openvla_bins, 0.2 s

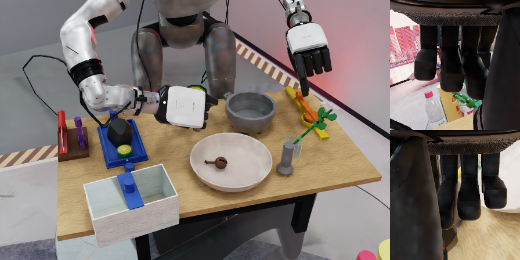R -3 -58 1058, 8 -3 100, 100 1 -8, 46, tips 6 78 205, -10 178 199, -14 78 131, -32 79 122, -51 87 115. L 277 -99 1056, -16 93 34, 23 -30 93, 28, tips -57 -96 195, -71 -170 185, -50 -79 119, -66 -78 108, -83 -83 96. Camera 874, 0 -79 -62

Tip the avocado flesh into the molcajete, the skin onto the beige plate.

150 123 122 127 136 125 82 128 128 128 128 128 128 128 128 128 128 128 128 128 128 128 128 128 128 128 128 128 84 128 128 128 128 128 128 128 128 128 128 128 128 128 128 128
